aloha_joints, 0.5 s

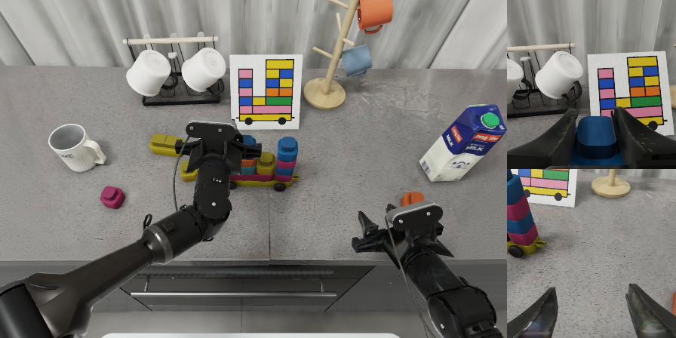R joints 9 44 -29 -2 17 2, 263 -244 135, 88 16 -45, 20 -98 3, 59. L joints -50 94 -70 -82 -44 70, 425 58 201, 98 -4 -17, -4 -100 0, 25. Camera -3 5 697, 55 -1 -84, 0 -100 1
[-0.865, 1.646, -1.230, -1.432, -0.775, 1.220, 0.25, 0.163, 0.761, -0.514, -0.033, 0.296, 0.031, 0.60]

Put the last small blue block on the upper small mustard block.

[-0.865, 1.633, -1.222, -1.433, -0.779, 1.214, 0.00, 0.163, 0.761, -0.514, -0.033, 0.296, 0.031, 0.61]
